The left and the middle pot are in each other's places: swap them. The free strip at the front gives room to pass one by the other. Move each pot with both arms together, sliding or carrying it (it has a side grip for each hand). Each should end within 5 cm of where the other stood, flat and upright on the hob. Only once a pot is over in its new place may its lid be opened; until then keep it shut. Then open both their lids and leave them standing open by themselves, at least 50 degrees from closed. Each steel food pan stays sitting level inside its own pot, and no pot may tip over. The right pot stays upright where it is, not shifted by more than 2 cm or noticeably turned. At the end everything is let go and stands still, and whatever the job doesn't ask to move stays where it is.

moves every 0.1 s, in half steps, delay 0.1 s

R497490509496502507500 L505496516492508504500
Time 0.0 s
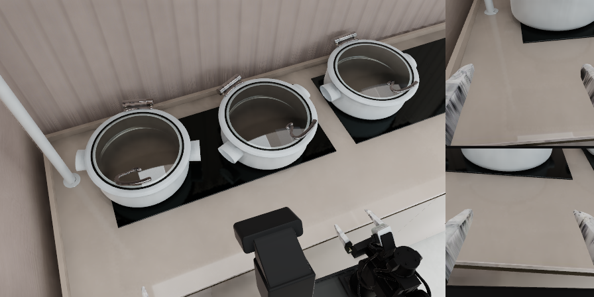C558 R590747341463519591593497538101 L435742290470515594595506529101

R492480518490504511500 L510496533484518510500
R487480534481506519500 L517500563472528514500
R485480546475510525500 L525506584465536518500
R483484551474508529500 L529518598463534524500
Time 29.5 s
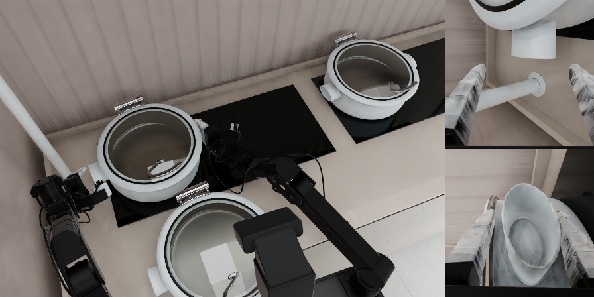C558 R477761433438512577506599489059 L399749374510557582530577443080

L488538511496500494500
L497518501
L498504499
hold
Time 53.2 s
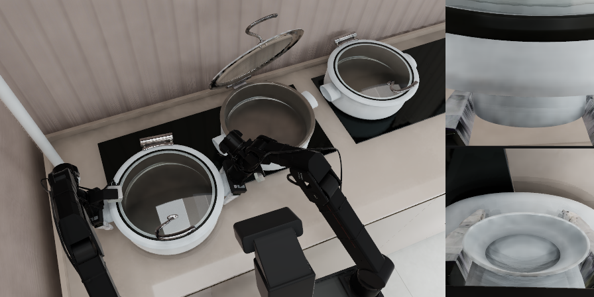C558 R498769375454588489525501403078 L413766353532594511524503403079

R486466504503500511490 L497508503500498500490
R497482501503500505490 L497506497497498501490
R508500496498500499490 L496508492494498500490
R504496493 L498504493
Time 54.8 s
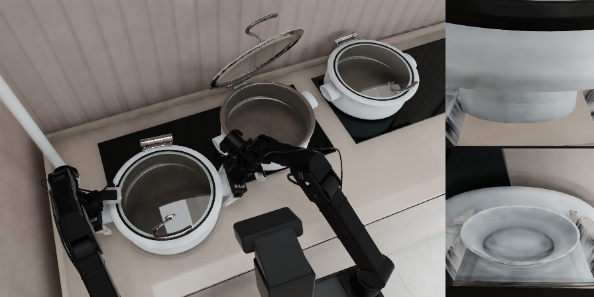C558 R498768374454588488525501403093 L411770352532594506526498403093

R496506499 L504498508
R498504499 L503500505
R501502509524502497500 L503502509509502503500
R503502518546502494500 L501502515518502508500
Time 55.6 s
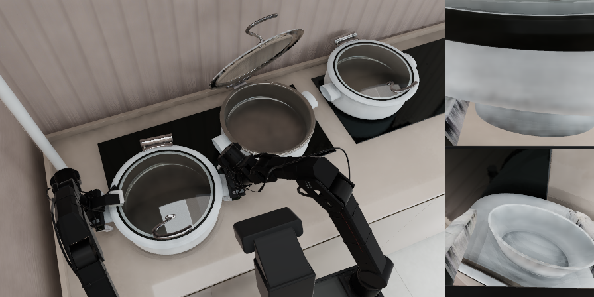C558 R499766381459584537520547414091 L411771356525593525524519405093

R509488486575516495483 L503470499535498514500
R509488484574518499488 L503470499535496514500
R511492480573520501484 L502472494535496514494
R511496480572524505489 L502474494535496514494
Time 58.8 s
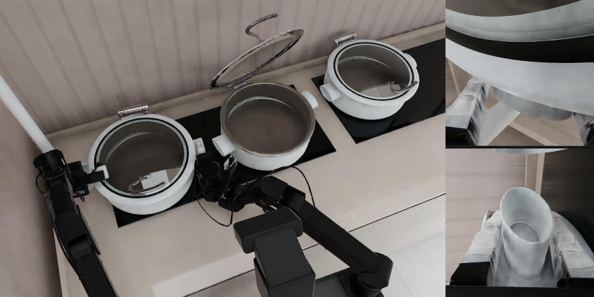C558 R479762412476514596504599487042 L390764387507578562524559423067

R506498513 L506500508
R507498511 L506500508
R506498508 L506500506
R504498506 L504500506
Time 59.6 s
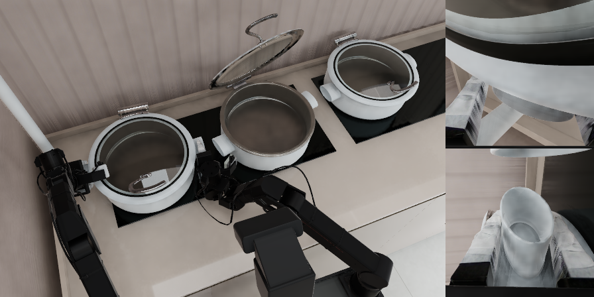C558 R480762413475514596505599487042 L391764389506577563523561424077

R503498503 L499504491
R503498503 L494504492
R503498503 L494502494
R503498503 L497502497
R503500503 L494478479
L494454462
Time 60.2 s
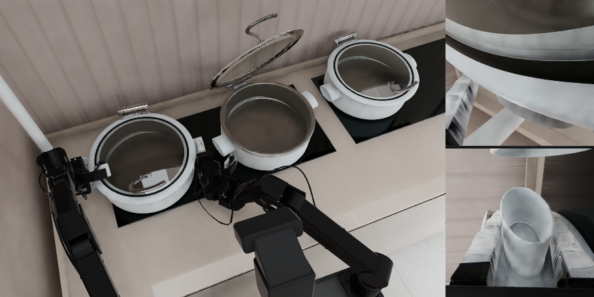C558 R480762413475514596505599487042 L392764389507577563523560424086

L513430435494500506500
L535412419491500514500
L569416413491502516500
L594420419494504517500
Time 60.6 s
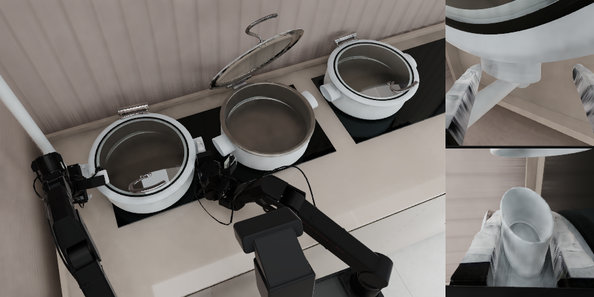C558 R480762413475514596505599487042 L393758378504582557523555420086

L602420426511500510505
L598414431529498501505
L596418433540498500507
L598424440546498502505
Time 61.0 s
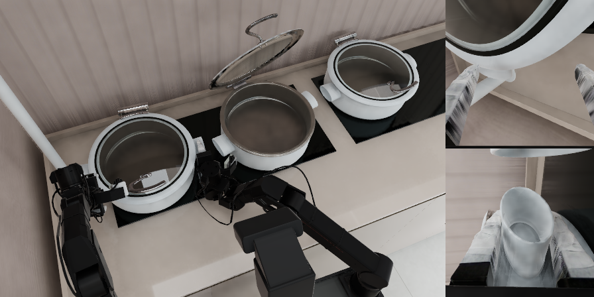C558 R480762413475514596505599487042 L411747363499579562523560423091

L604448448544498513506
L608466453541498522500
L617488457537502523500
L620506455535504522500
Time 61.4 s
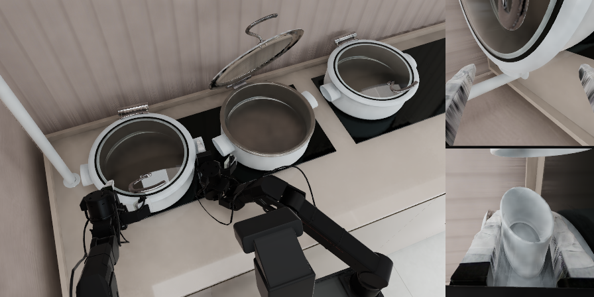C558 R480762413475514596505599487042 L427740355487559580519581444098

L619538453523508514500
L619566453510514508500
L590574475498516506500
L566578497491518503500
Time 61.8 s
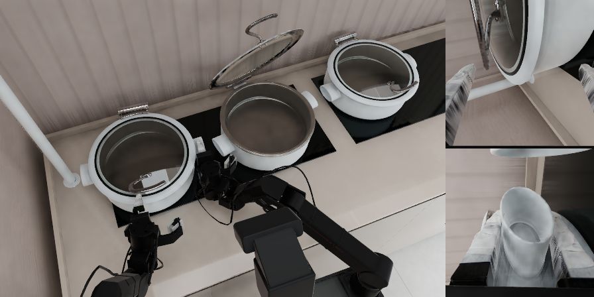C558 R480762413475514596505599487042 L445745348483543589510590458098

L532552504491510501500
L513532500491504501500
L504514499
L504504499
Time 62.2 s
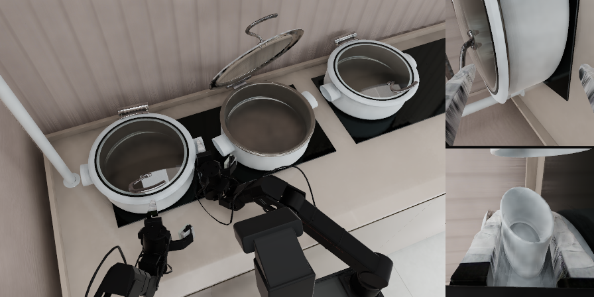C558 R480762413475514596505599487042 L451753348487547588508589454098

L504502499
hold
hold
hold
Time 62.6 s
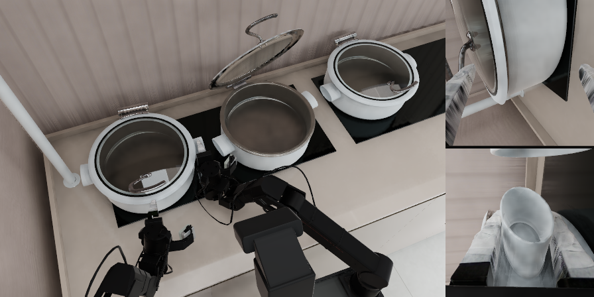C558 R480762413475514596505599487042 L451753348488547587507588454098

hold
L499504516
L498510533
L494516551
L489520559
L488520549
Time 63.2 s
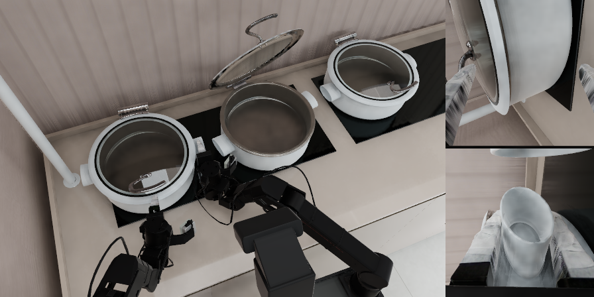C558 R480762413475514596505599487042 L451755354488547588507588454098

L490518537
L494504519
L495488509
L496458507498498499500
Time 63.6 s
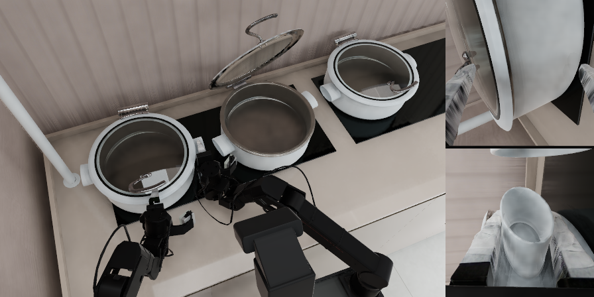C558 R480762413475514596505599487042 L450757359488548587507588452098

L496426511498498499500
L494386523
L493360534509498497500
L488324561533496496486
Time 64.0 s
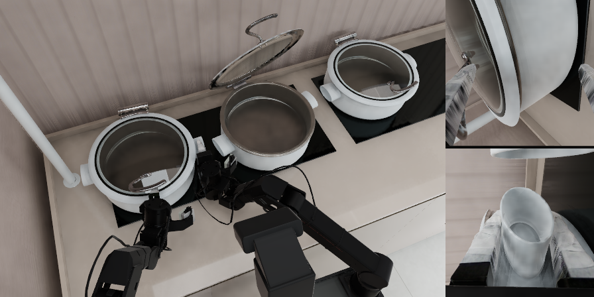C558 R480762413475514596505599487042 L450754358487559580505581442098

R499500496 L484310575549494497486
R496498492 L476324572551496500473
R496498492 L470336566549496504481
R496500492 L467348563547496503478
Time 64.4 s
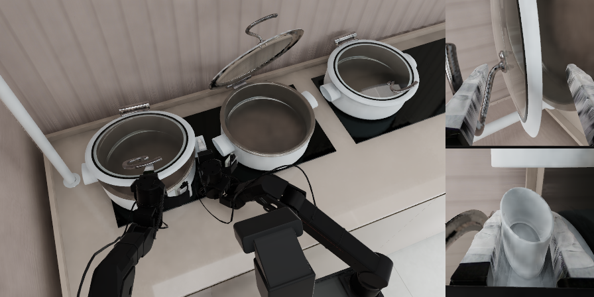C558 R480762414476514596505599487042 L449730369488546588506589455074

R496500492 L467356563547496503487
R496500492 L470370551543496504494
R496498492 L474376540539494502500
R496498492 L475380538539496502500
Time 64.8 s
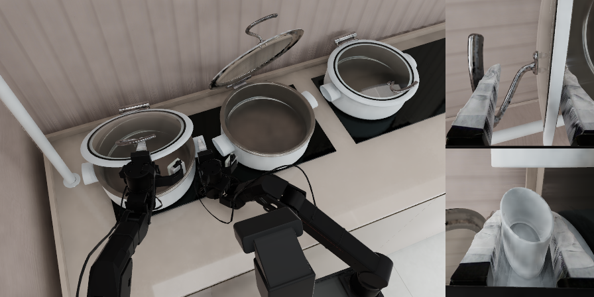C558 R480762414476514596505599487042 L446710379487525596503597475051

R496500492 L476378541541498503500
R496500492 L475378544541498503509
R496498492 L474378548541496503508
R496500492 L472380552541498503517
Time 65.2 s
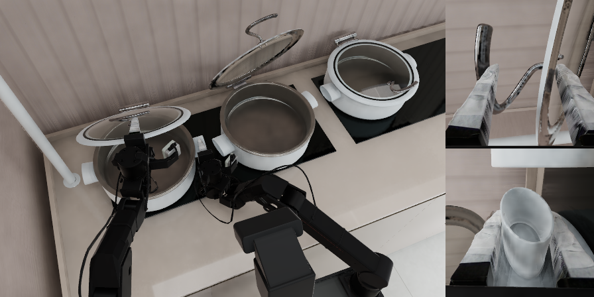C558 R480762414476514596505599487042 L443695389486509599501600491056

R496500492 L472376552543498504514
R496500492 L469396549539498504517
R496498492 L471410549537498504510
R496500492 L473422544532496504511
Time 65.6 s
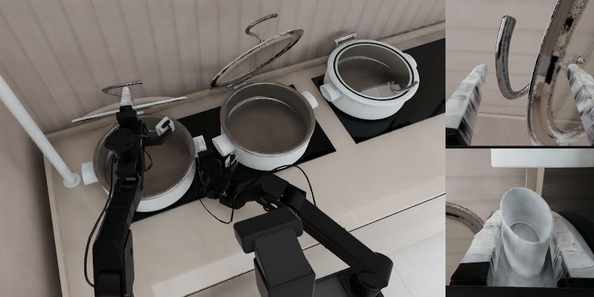C558 R480762414476514596505599487042 L440682398486492599499600508076

R496500492 L474434542528496503507
R496498492 L475446538527498502500
R496498492 L475456536522498503500
R496500492 L479466527518498502500
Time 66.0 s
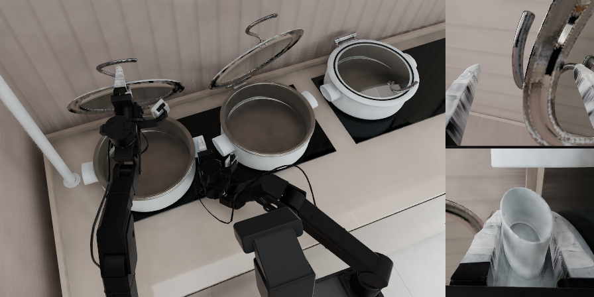C558 R480762414476514596505599487042 L437673407486478597498598522089

R496500492 L480472521516498503500
R496498492 L487490513510498501512
R496500492 L491506508502498501512
R496500492 L495526490499500502507
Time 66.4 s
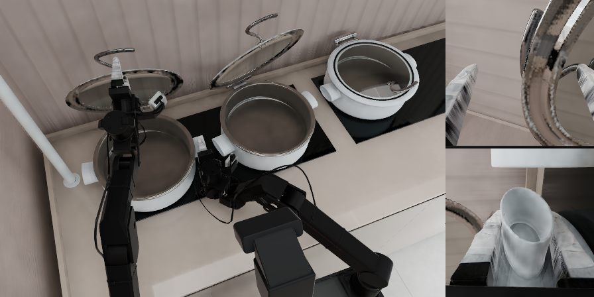C558 R480762414476514596505599487042 L435669412487470594497595530096

R496500492 L497538476
R496500492 L500540454
R496498492 L502526435
R496498492 L503496446
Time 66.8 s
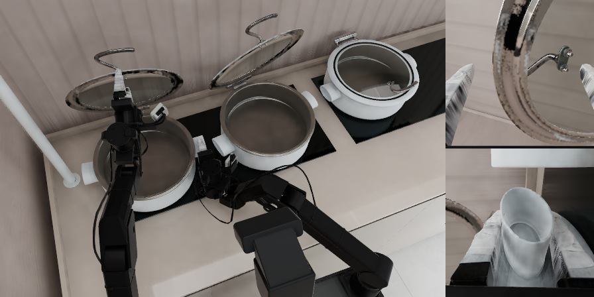C558 R480762414476514596505599487042 L435678408487471595496596528100

R496500492 L500480468
R496500492 L499480485
R496500492 L498488493
R496500492 L499496496
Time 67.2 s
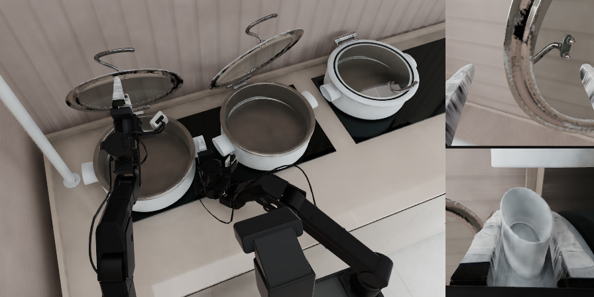C558 R480762414476514596505599487042 L435677403487470594496595530100

R496500492 L499498497
R496500492 L499496497
R496498492 L499496497
R496500492
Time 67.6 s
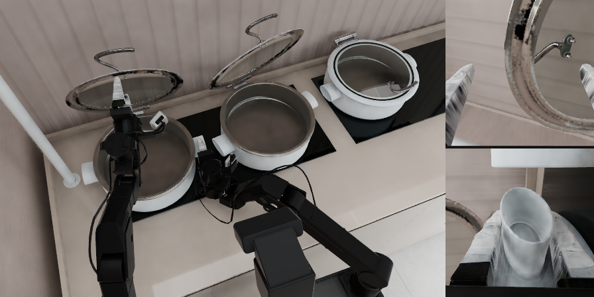C558 R480762414476514596505599487042 L435677403487470594496595530100

R496500492
R496500492
R496500492
R496500492500500500521
R496500492500500500521
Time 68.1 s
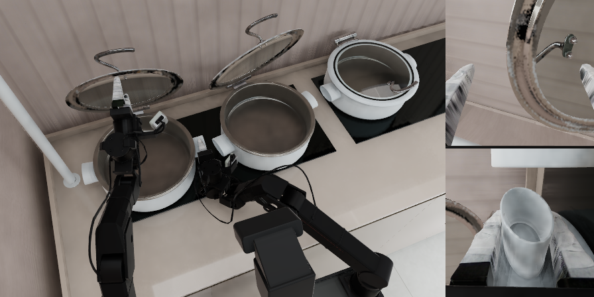C558 R481762414476514596505599487042 L435677402487470594496595530100

R494500492500498500518
R480508483497492497500
R484514484497494497500
R486510485
